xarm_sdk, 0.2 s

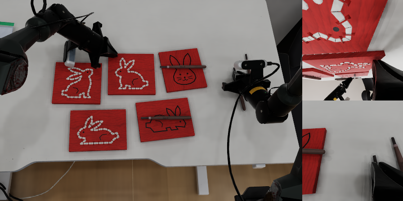R 419 -373 15, 77 7 -63, 8 -100 -1, 7. L 482 22 26, 1 -64 -77, 100 -1 3, 0. Camera 0 -5 851, 37 -10 -92, -4 -100 9
right.set_servo_cartesian([419.1, -372.9, 14.5, -179.3, -51.0, 3.9])
right.set_gripper_position(63)
left.set_servo_cartesian([482.4, 21.6, 25.7, 177.8, 39.6, 87.9])
left.set_gripper_position(0)

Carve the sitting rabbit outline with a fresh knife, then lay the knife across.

right.set_servo_cartesian([419.2, -374.0, 58.4, -181.5, -50.9, 6.1])
right.set_gripper_position(0)
left.set_servo_cartesian([480.5, 22.2, 21.1, 177.8, 38.8, 87.9])
